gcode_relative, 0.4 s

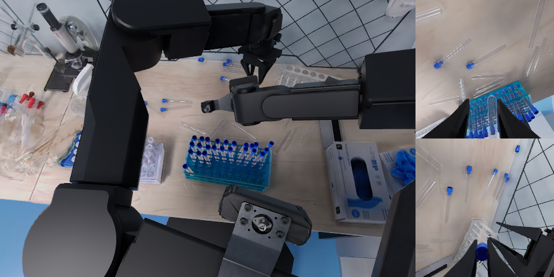R 540 87 189, 66 16 -74, 64 41 66, 11. L 630 74 155, -27 -9 -96, -27 -95 16, 31. Base. Camera 160 35 722, 39 17 -91, 33 -94 -4

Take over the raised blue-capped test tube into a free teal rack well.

T1 G91 G1 X-29.6 Y10.8 Z30.4 A4.3 B8.8 C-0.5 S0.0
T2 G91 G1 X-6.9 Y41.3 Z0.7 A-1.7 B-3.5 C-3.6 S35.6
